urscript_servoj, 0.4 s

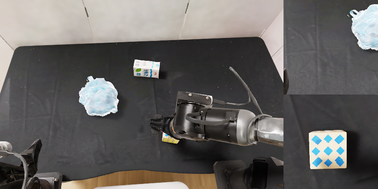R joints 64 85 -47 -18 58 89, 152 -113 129, 22 -8 -97, -26 -97 2, 99. L joints 2 1 -29 -5 70 3, 95 293 247, 79 -4 -61, -3 -100 2, 99. Camera -6 3 684, 45 -2 -89, -5 -100 0
servoj([1.1215, 1.4843, -0.8281, -0.3174, 1.0130, 1.5451]) # right
rq_move(0) # right
servoj([0.0280, 0.0169, -0.5014, -0.0873, 1.2163, 0.0492]) # left
rq_move(0) # left

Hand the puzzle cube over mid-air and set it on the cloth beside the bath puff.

servoj([1.1570, 1.5293, -0.8302, -0.3435, 0.9707, 1.6048]) # right
